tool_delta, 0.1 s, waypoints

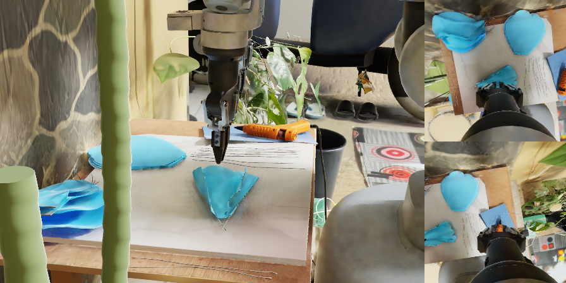R 54 349 1268, -4 100 1, 33 0 94, 24. L 12 369 950, -3 100 0, 33 1 94, 12. Camera 439, 0 34 94, 100 0 0

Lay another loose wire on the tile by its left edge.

R499501501500499500489 L503533502500500499502
